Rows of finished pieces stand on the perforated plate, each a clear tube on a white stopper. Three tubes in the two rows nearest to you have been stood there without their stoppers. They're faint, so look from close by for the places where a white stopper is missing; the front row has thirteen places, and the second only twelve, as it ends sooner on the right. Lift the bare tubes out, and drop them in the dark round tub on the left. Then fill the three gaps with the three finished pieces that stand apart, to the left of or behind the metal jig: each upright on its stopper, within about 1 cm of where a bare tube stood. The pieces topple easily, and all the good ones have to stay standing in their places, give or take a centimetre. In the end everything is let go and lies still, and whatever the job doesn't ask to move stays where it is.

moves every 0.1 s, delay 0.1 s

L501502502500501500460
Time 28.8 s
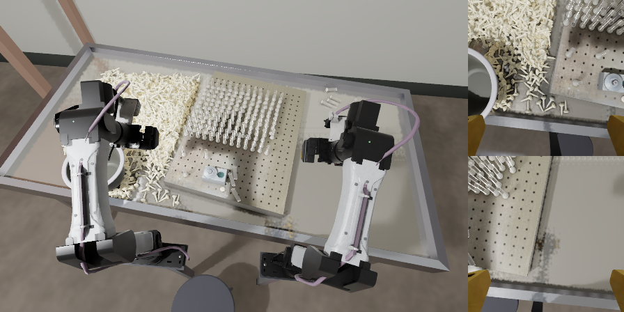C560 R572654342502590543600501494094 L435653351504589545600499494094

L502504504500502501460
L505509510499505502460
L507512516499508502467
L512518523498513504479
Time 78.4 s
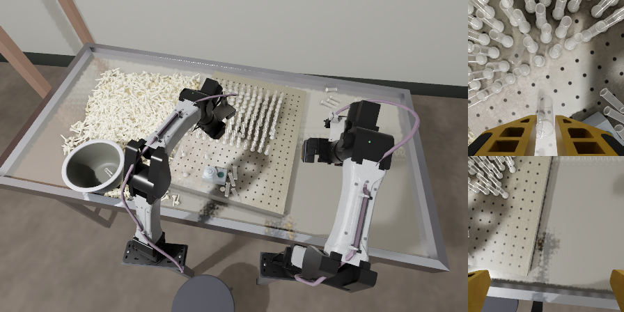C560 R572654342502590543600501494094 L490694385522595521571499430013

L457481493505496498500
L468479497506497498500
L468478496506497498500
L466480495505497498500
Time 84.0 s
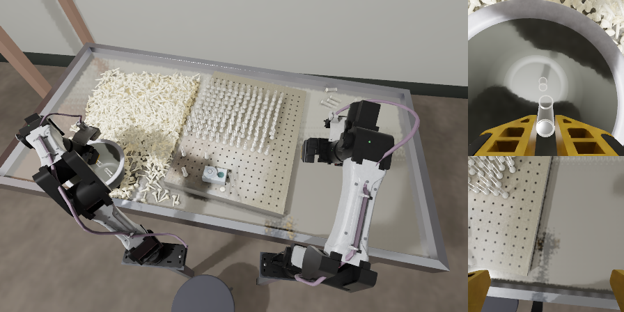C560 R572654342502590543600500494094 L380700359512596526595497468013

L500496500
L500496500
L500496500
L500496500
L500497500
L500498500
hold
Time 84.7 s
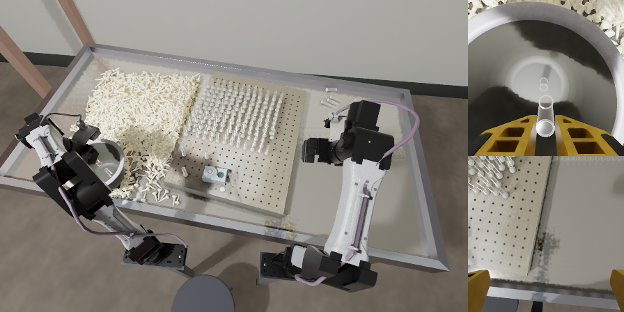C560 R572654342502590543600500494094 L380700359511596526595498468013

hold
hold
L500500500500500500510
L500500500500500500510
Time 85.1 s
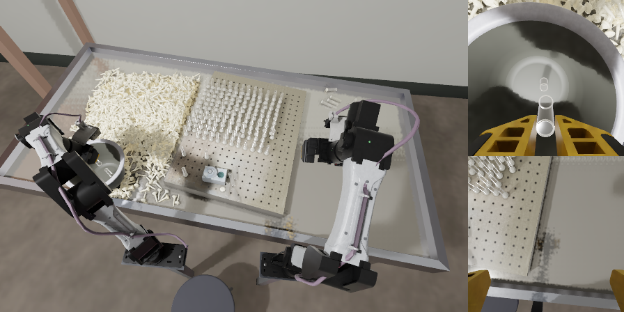C560 R572654342502590543600500494094 L380699359511596527595498468014

L500500500500500500507
hold
hold
hold
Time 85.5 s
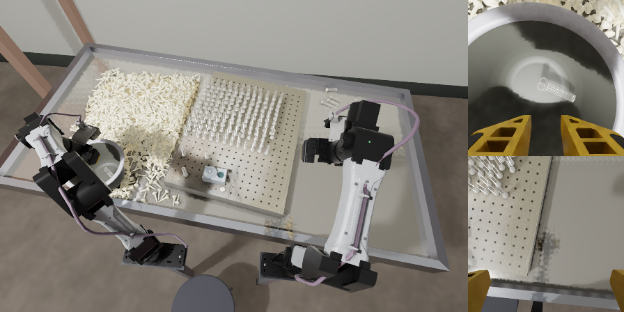C560 R572654342502590543600500494094 L380699359511596527595498468022

L503500501499501500500
L507500502500502500500
L516501504500505501500
L524501505499507501500
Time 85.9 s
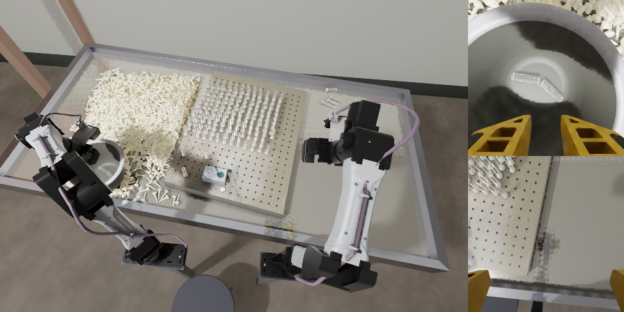C560 R572654342502590543600500494094 L380699359510596527595499468022

L538505506498510501500
L547510506497512500500
L537512502496509500500
L536511501495509500500
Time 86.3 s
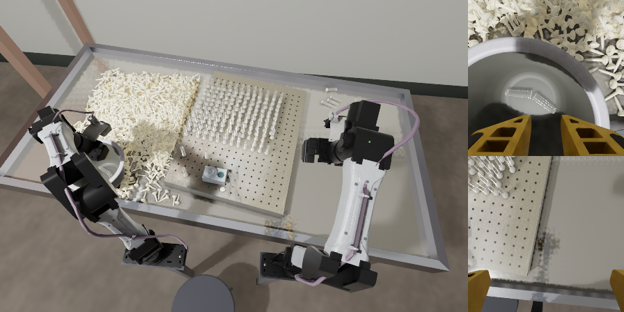C560 R572654342502590543600500494094 L390697364511595529591502458022

L538512501495509501500
L544512502495511502500
L547512503495511502500
L545511503495511503500
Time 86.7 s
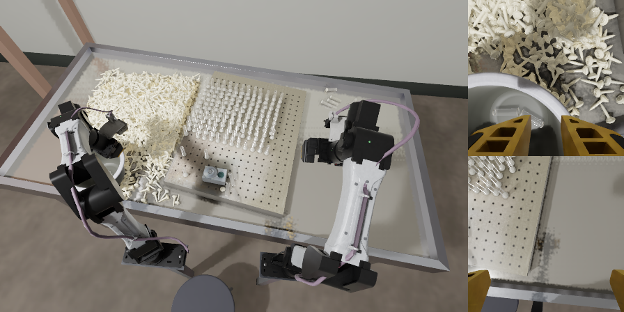C560 R572654342502590543600500494094 L402697367513595527585504448022

L545512502495510503500
L530513498495506502500
L530513497495506502500
L534513499495507503500
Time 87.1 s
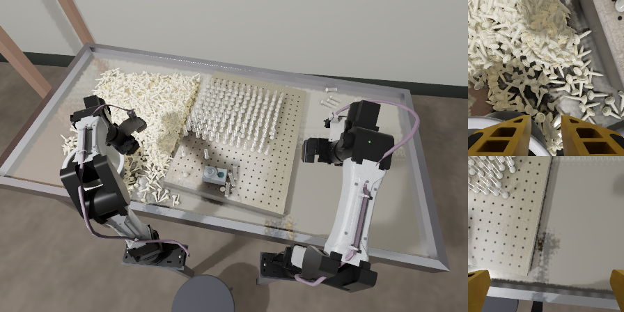C560 R572654342502590543600500494094 L414697371514596526578506438022

L542513501495510503500
L531512498495507503500
L529512498495506503500
L532513499495507504500
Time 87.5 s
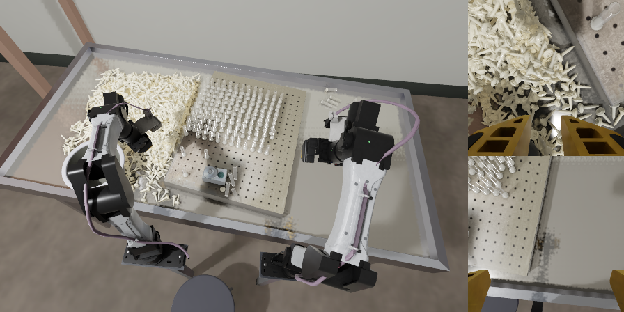C560 R572654342502590543600500494094 L425698374515596524571507430022

L540513502495509504500
L529513500495506503500
L527513502496506504500
L530513505496507504500
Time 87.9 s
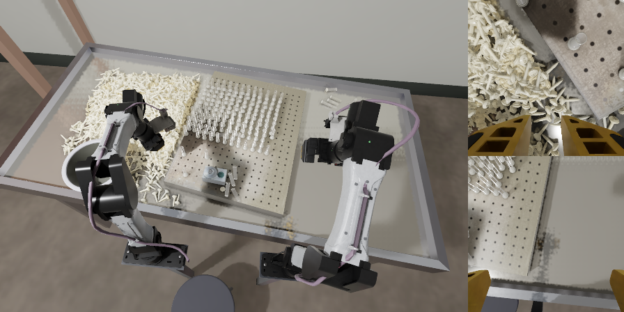C560 R572654342502590543600500494094 L437698375516596522563508423022

L535514507496509505500
L528515507495507504500
L520521504493503504500
L514525503492501504500
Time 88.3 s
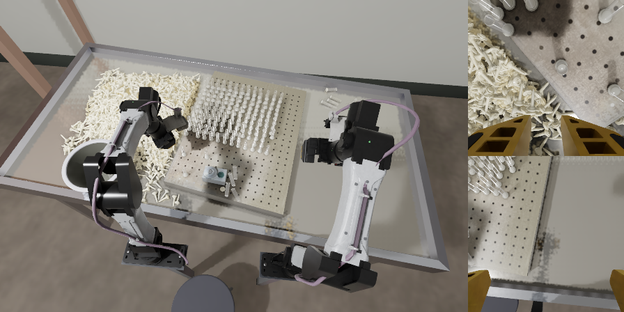C560 R572654342502590543600500494094 L447698378516596521555509417022

L513527501492501504500
L512525501492501504500
L510522501493501504500
L508520502494500504500
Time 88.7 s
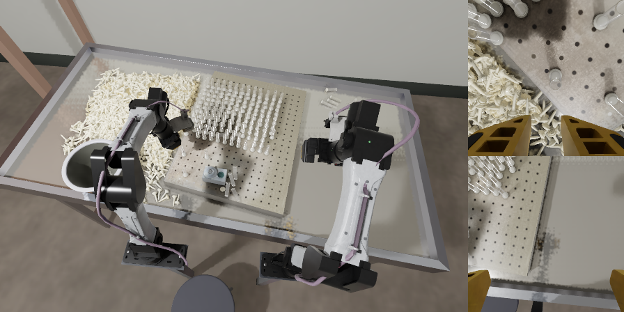C560 R572654342502590543600500494094 L451701379515597517553507416022

L507520500494500504500
L507521500494500503500
L508521500494501503500
L507520500494501503500
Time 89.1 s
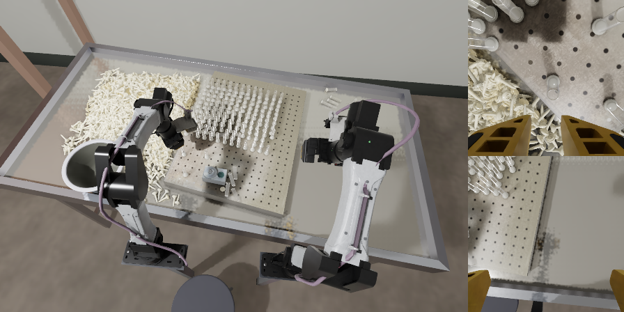C560 R572654342502590543600500494094 L453703380515598515553505415022

L505517500495500503500
L503516499495500503500
L502515499495500503500
L502515499495500503500
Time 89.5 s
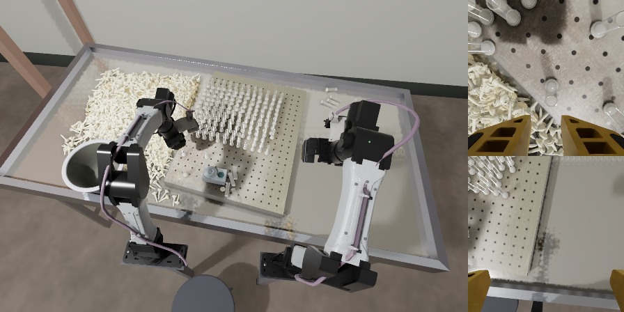C560 R572654342502590543600500494094 L454704380515598514552505415022

L502515498495500503500
L502516497495500503500
L501513497496500503500
L499508497497500502500
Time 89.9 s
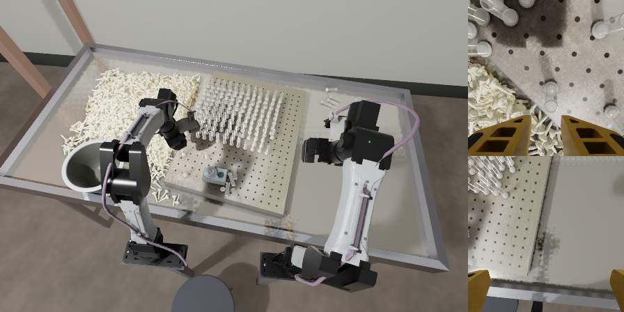C560 R572654342502590543600500494094 L455707380514598512552503415022

L499504498
L499502499
hold
hold
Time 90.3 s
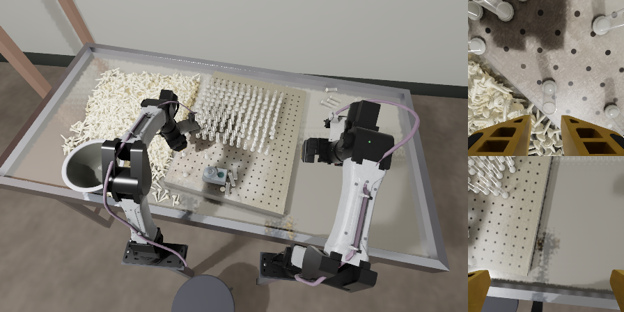C560 R572654342502590543600500494094 L455708380512599510552502415022

hold
L501502500
L502504499
L502506499499500500500
L502508499498500500500
L501510499
L501509500498500501500
L501508500
L500508500498500500500
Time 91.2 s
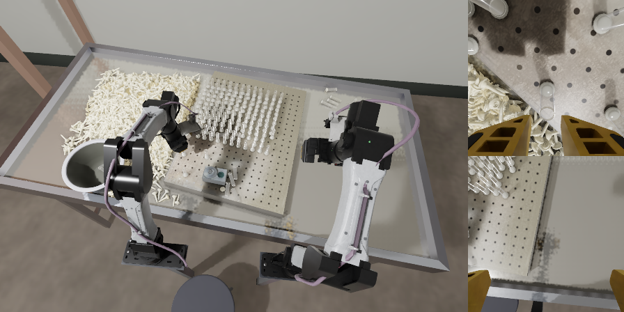C560 R572654342502590543600500494094 L455711379512599508552500415022

L500506500
L500506501
L500504501
L500504501
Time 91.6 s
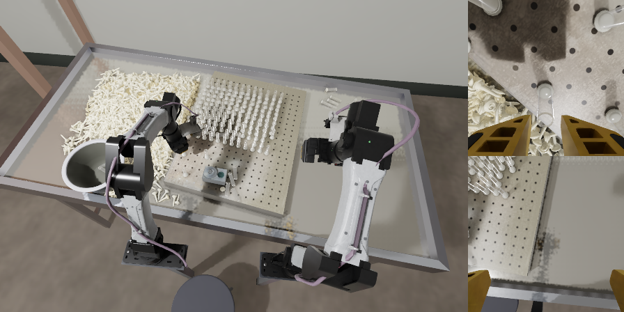C560 R572654342502590543600500494094 L455712379512599506552499415022

L500504500500500500500
L500504500
L500504499
L500503500
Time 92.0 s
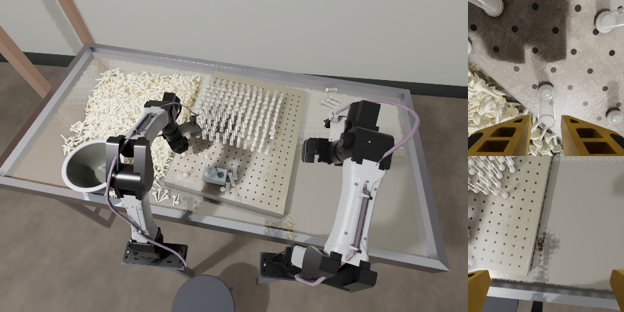C560 R572654342502590543600500494094 L455713380512599506552499415022

L500503500
L500503499
L500503498
L500503498
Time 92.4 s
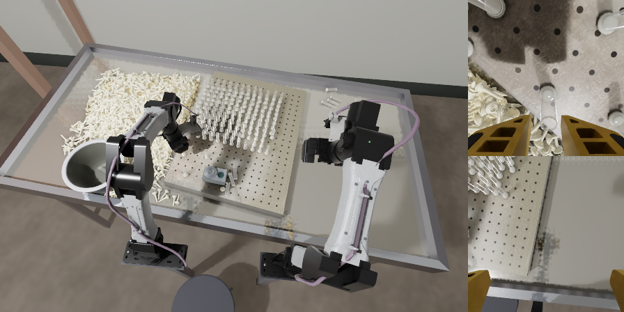C560 R572654342502590543600500494094 L455713380512599507552500415022

L500503497
L500502497
L500502498
hold
hold
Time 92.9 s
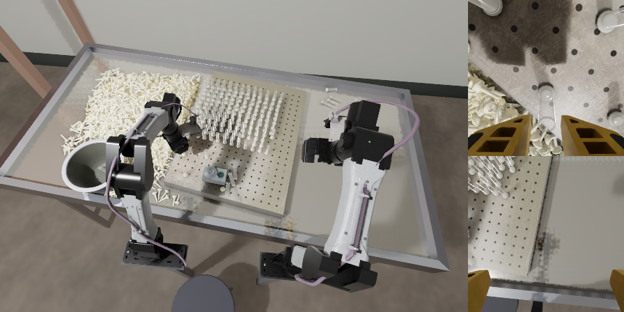C560 R572654342502590543600500494094 L455713380512599506552499415022

hold
L500500500499501500487
L500500500499501500487
L500500500500500500494
hold
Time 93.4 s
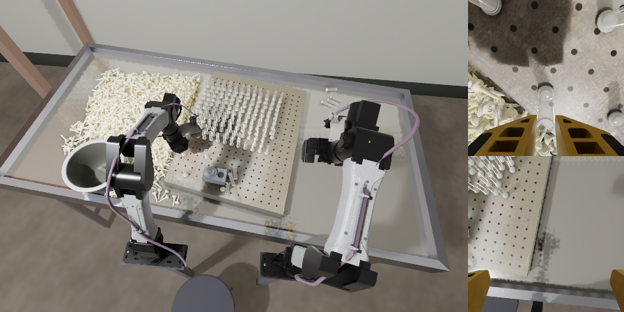C560 R572654342502590543600500494094 L455714379512599506552499415013

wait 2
L500496501
L500493501502501500500
L500485502
L500478501
L500466503503500499500
L501456508506500499500
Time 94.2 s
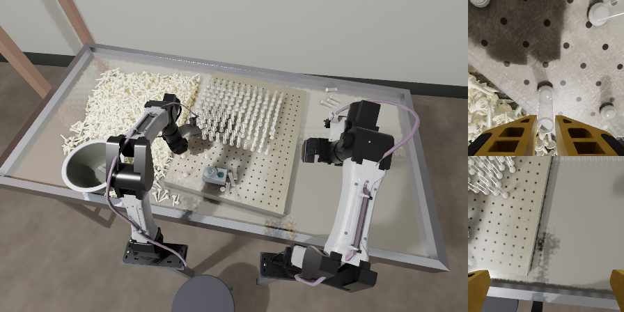C560 R572654342502590543600500494094 L455712377511599502552495415013

L501449510508500499500
L501447509508500499500
L504444519511500498500
L506443529513500498500
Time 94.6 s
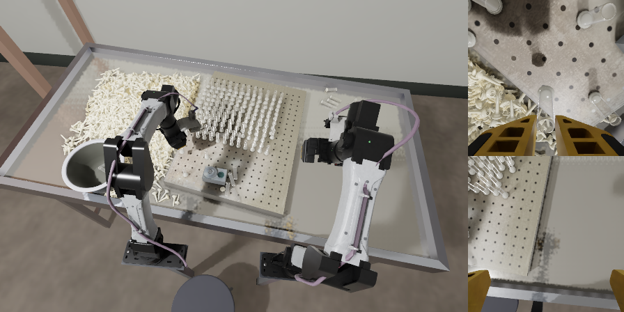C560 R572654342502590543600500494094 L455702378511599501552495415013

L509457539515500498500
L511478542513500498500
L511494538509500498500
L508496528506499499500
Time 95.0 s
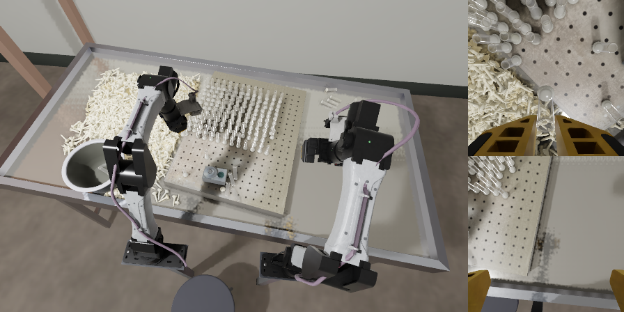C560 R572654342502590543600500494094 L457691389513598514551506414013

L506497523505499499500
L505498520504499499500
L504501519503499499500
L504502516
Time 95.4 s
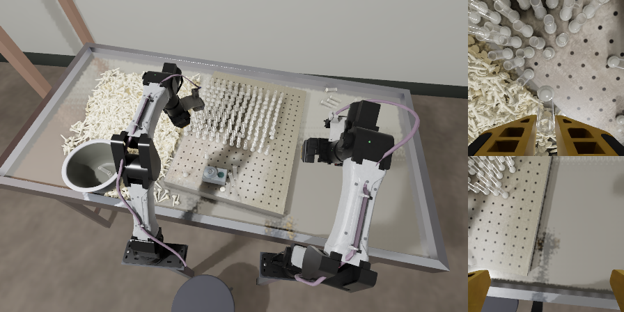C560 R572654342502590543600500494094 L458693396513598516551507414013

L504500514
L504497513
L504496513
L504496512502499499500
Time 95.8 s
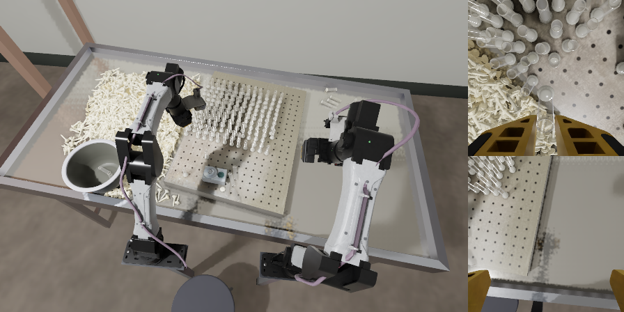C560 R572654342502590543600500494094 L459696399513598515551507414013

L503497512
L503497510
L502495507
L502493505
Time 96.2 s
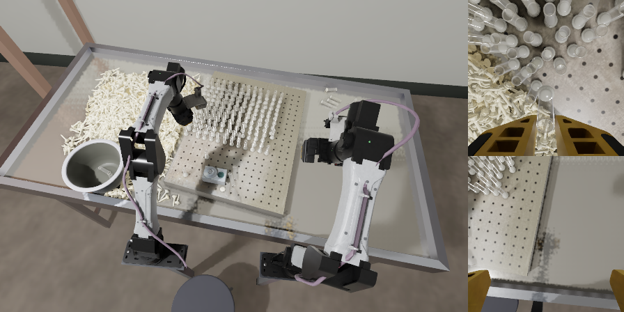C560 R572654342502590543600500494094 L460698401513598515552506415013

L502491504
L502492504
L502492504
L502492504
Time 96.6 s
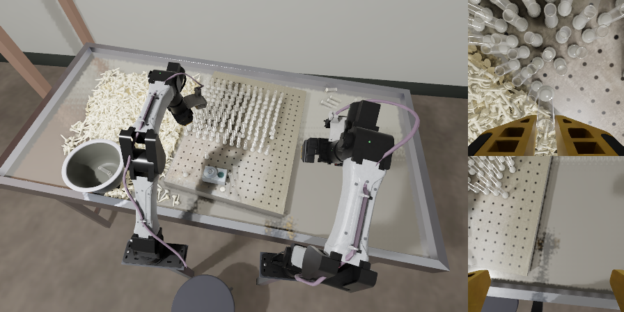C560 R572654342502590543600500494094 L460697402513598515552506415013

L501494503
L501497501
hold
hold
